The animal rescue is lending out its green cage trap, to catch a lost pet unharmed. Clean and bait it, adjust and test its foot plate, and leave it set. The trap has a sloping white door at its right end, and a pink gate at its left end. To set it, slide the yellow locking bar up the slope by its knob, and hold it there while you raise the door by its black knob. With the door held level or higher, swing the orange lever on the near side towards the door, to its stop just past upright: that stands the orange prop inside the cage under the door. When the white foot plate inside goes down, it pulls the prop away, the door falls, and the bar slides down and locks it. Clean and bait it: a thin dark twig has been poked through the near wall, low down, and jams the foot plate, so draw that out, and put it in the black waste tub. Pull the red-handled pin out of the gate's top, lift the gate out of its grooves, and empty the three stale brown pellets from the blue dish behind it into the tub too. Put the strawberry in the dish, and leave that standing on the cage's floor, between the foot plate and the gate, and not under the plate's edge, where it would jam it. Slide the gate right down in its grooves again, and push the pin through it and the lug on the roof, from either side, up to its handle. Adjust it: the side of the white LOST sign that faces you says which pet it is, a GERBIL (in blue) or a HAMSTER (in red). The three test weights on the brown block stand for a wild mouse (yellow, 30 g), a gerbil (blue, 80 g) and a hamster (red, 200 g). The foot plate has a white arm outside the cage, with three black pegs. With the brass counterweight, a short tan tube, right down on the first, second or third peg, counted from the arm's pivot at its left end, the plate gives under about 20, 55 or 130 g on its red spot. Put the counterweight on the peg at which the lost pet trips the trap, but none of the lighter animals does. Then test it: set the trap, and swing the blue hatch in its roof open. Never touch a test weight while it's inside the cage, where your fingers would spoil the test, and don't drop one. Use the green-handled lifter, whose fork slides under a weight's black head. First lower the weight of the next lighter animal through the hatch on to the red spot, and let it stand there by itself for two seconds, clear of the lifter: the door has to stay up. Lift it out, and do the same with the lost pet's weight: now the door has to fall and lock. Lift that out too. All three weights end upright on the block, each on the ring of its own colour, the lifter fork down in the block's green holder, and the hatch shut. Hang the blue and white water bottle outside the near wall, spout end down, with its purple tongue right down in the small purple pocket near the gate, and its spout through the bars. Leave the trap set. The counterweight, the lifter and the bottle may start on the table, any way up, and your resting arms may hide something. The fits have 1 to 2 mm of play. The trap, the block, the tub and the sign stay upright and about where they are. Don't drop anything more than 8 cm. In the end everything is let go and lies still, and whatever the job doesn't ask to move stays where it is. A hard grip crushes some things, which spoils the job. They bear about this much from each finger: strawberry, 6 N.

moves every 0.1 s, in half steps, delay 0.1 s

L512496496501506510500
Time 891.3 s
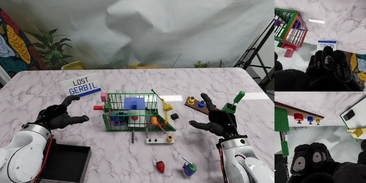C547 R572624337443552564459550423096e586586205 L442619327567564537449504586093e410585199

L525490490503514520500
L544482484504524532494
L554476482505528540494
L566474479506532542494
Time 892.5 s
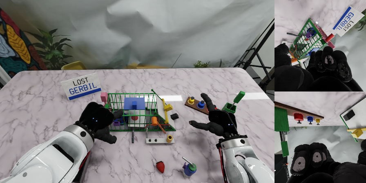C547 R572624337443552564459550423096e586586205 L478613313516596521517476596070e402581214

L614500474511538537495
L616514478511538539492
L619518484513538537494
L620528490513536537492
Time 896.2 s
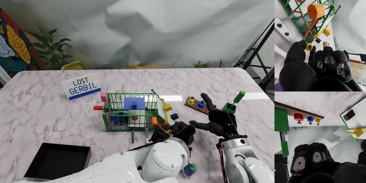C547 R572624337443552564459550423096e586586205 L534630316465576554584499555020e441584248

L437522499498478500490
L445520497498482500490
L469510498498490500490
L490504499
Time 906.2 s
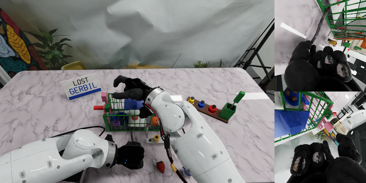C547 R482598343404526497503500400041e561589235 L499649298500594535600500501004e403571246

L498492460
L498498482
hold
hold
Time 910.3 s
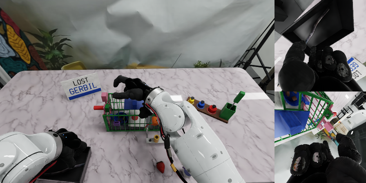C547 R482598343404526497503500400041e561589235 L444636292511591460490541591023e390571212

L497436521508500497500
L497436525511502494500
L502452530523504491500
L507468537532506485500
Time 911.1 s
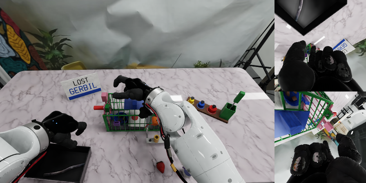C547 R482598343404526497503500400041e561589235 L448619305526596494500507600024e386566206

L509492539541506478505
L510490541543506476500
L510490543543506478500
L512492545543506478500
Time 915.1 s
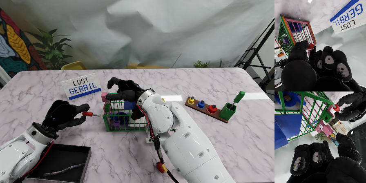C547 R475601344404526497503500400041e557588237 L449622331563571532518447583014e399579217

L509546481465534523490
L512554482465532523490
L514556482463532523490
L515556480467530523490
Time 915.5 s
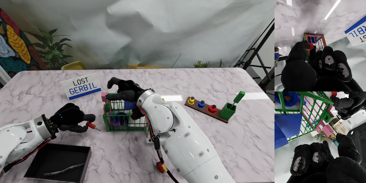C547 R475601344404526497503500400041e557588237 L451634325553585495546476586014e397575226

L518554481470528520490
L514546486480518515490
L510536497489510508490
L506534497494506503490e512496529
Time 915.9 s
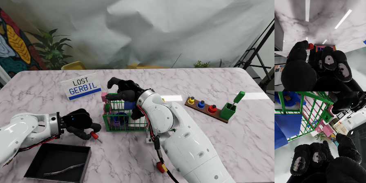C547 R475601344404526497503500400041e557588237 L454645320539588471561499579014e400575235

L504536499e511496525
L500522502500500500525
L500508502500498500525
L502498502500500500518
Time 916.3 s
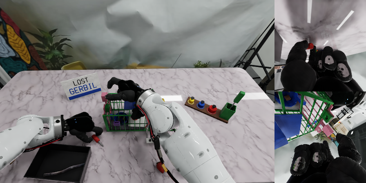C547 R475601344404526497503500400041e557588237 L454650320537587469563501578023e402574239

hold
hold
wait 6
R490514499 L495486507
R479526497500498502500 L487470512
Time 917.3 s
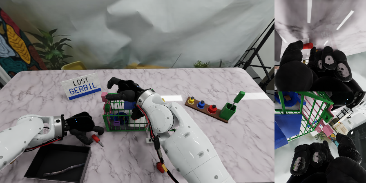C547 R475602344404526497503500400041e556588237 L454650320537587469563501578033e402574239

R471532496 L480464517
R471532498 L480468515
R482518499500500500469 L487482508
R492506499500500500469 L492492503e488488504
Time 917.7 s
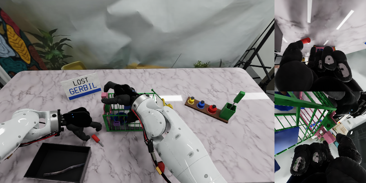C547 R470607344403526496504500400031e554588238 L452644322538587469563501578033e400573239

R500500500500500500490 L494500501e490490503
R500500500500500500492 L494502501
R500500500500500500492 L494500503
R500500500500500500492 L494502501
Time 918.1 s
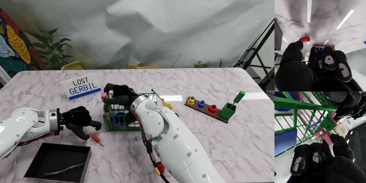C547 R469607344403526496504500400021e553588238 L452643322538587469563500578033e399571240

L496502501
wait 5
R500486500 L503496510495488497500
R500470500 L506490517493476495500
R500450500 L514488526491464491500
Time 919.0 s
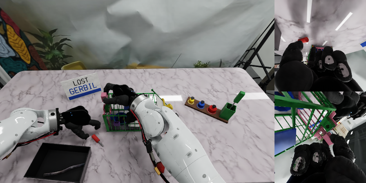C547 R469606344404526496504500400021e553588238 L451643324540586470558502582033e399572239

R502442500 L518488528486456488500
R504430501 L525500535484452484494
R504422501 L534508540483454480494
R502414502 L543508549485456480495
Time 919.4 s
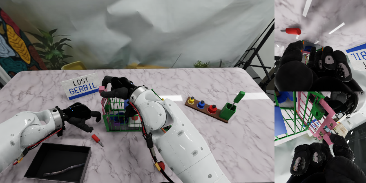C547 R469595343404526496504499400020e554588238 L453642332556580477529507596032e402576235

R502414502 L544504558487456482500
R505416503 L539498551490468485500
R505416503 L533496538492478489500
R505426503 L517494522497488494500
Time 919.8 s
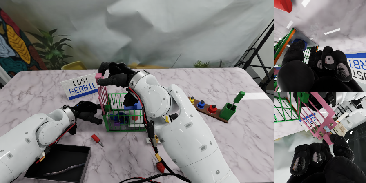C547 R469580343404526496504500400020e554587241 L460644341569572487503514599028e409581236

R502436502 L511494509
R489462475 L504498501
R475482449 L504498501
R469500438 L502498502
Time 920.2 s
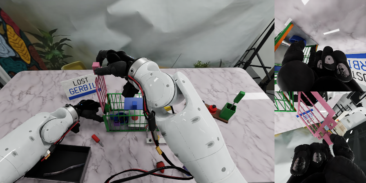C547 R468570341403526497503501400020e554586242 L461643343570570489500515599028e411581237

R472502443
R499480464499498496490
R523460477499496492490
R567446487505496477490
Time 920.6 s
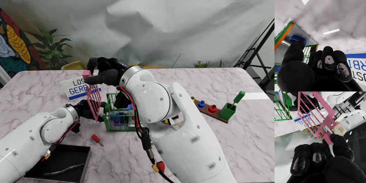C547 R465568331404528495505499400020e555588238 L462643343570570489500515599028e411581237

R595444485508494467490
R617472488514496458490
R626502489516496453490
R626540491515496449490
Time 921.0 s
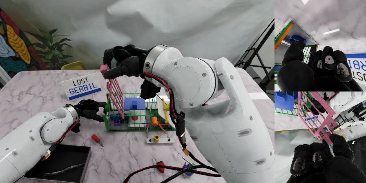C547 R483562327414551493510502401020e569584243 L462643343570570489500515599028e412581237

R620552493515498451490
R612570491512498452490
R608580489510498454490
R603586488510498456490
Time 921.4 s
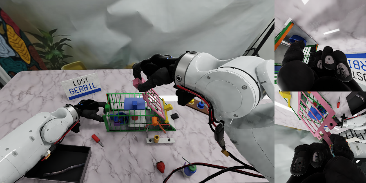C547 R506573326436577497515508401020e587578238 L462643343570570489500515599028e412581237

R599590486508498458490
R595596483506498459490
R590600481504498459490
R586602480503498461490
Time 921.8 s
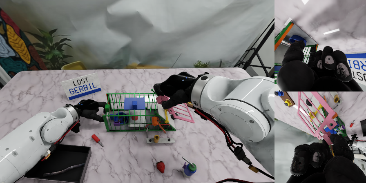C547 R525590324461592503519511402020e599574229 L462643343570570489500515599028e412581237

R586602480503500463490
R586606478501500464490
R582608477499500464490
R579608475499500464490
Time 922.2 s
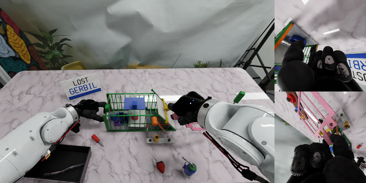C547 R541609321486599506522509403020e606569221 L462643343570570489500515599028e412581237

R577608475497502464490
R575608473495502466490
R571606474498502468490
R558588478497502476490
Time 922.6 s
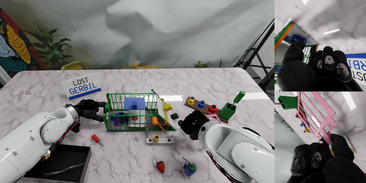C547 R556629318511599506522504403020e607569217 L462643343570570489500515599028e412581237

R540574480496502482490
R521552491499502492490
R507544493
R501538496
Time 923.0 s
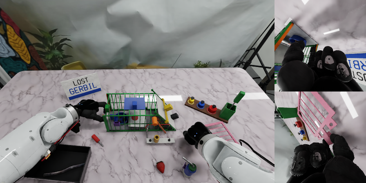C547 R564642315521598505521500402020e606570216 L462643343570570489500515599028e412581237

R499538496
R500524498
R500510498
hold
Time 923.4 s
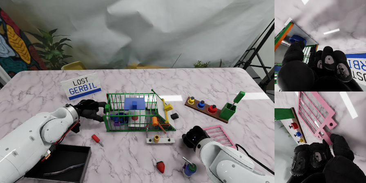C547 R564648315521598505521500402020e604572216 L462643343570570489500515599028e412581237

hold
hold
R500500500500500498525 L514500500
R500500500500500498525 L528500500502502500500
R496482499500500500517 L538500499
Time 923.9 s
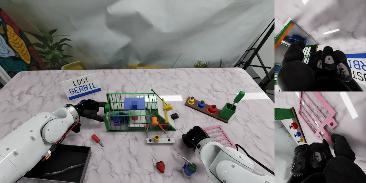C547 R564648314522597505521500402030e604572216 L463643343570570489500515599028e412582237

R494466499 L542502498500504500500
R494460499 L540500498
R496466499 L538500501
R498480498 L522502499500502500474
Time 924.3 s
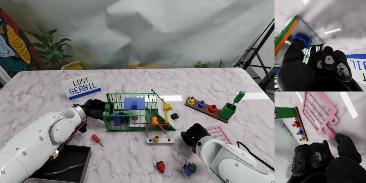C547 R562643314521598505521500402039e605571216 L470643343570570489502514599028e415583238

R502492500 L512500498500502498474
L502502500500502500494
L500502500500500500494
L500502498500500500494
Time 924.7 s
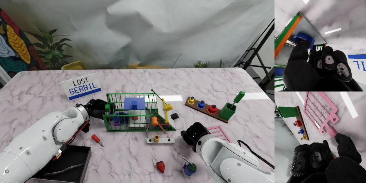C547 R562641314521598505521501402039e606570216 L472643343570570488503514599009e416583239

L502502498
hold
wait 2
R496496499496490499500 L492494499
R494492499492478497500 L482488499
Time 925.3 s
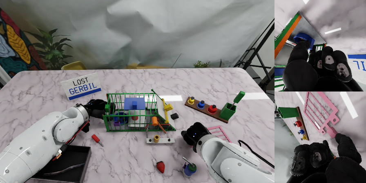C547 R562641314522598504522499403039e606570216 L472643343570570488503514599009e416583239

R490484501487466496500 L458488500500498500494
R488482502485460496500 L437492501502496500494
R484476504486456498500 L423496500
R483476506484452498500 L419494499502496500494
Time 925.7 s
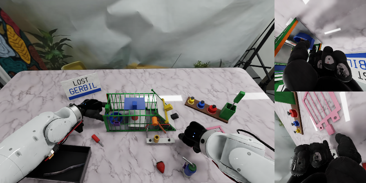C547 R559639313523597500546489412039e609566219 L464642342571570488502514599009e412582237

R479478509484452500500 L413488498
R473478512486452504500 L408486493
R465482509487452510500 L422472458500500502494
R459486508487454512500 L435458424501502504494
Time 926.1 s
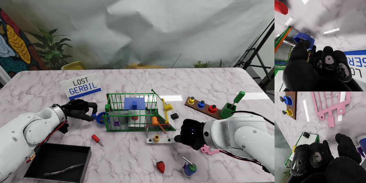C547 R553635312521598496575481436039e610562226 L449639340572569490501514599009e404578233

R448492501486456516505 L449452394501512504494
R439498496485456520505 L450450384498520502494
R437506484481458521500e477486568 L449462378498534502494
R438512476479458521500e472480573 L449476376501546504494
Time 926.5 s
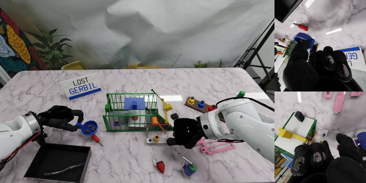C547 R542635310510599489593487466043e607561236 L441630321570569482512514598009e390570219

R445518467480456515500 L451492396500548514494
R446522461478458513500 L455498419500546526494
R448522457477460511500 L470490462503538534494
R456522458479462507500 L483484494505528540494
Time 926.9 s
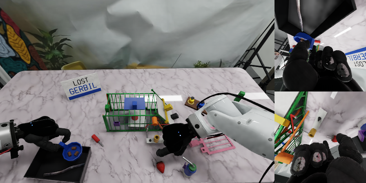C547 R530638302503597475600496497043e600559249 L432629301552576461541518589009e381559215

R470516470486472504500e460484550 L492474515508526545494
R479512481492482503500e471484538 L494470517509528549494
R493506493496490501500 L506470517513530549494
R496502499 L516474516515530548494
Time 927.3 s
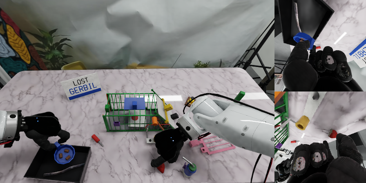C547 R525641295504594466599500514043e593558257 L429626302515589457549531581009e380555219

L531480508519530548494
L541482504522530545494
L548484497522530543494
Re501486510 L548488495522530543494
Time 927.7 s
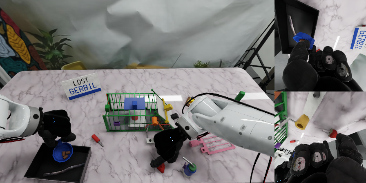C547 R525641295505594466599501515043e592557258 L433624302474592469552540575009e381557223

Re501482510 L549492491526530541494
R504500501 L546498486528530541494
L545504478530530538494e515520508
L545508474530530538494e515520504
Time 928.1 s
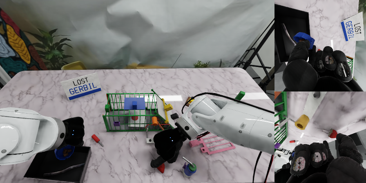C547 R525641295505594466599500516043e592556259 L439623301442581495553543573009e385562226

L540510470532530538494
L540510468533530534494
Re501484510 L533518461533530532494
Re499482510 L527524460535528532494
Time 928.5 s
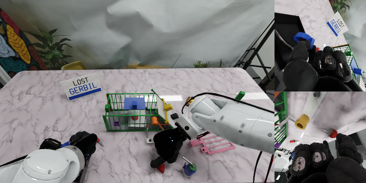C547 R524641295504594466599501515043e592555260 L446624297424559527556540573009e388567225

R504502501 L520528457536528529494
L516530457536528529494
L509528462528522524494
L506524471523516519494
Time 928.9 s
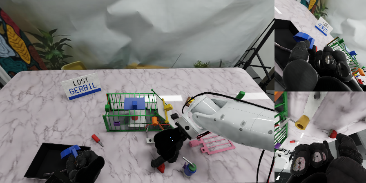C547 R525641295505594466599500515043e592554261 L450627290422531555562532571009e390569222

L504514483516510514494
L502512488509508509494
Re499486508 L502504498505504503494
Re499488508
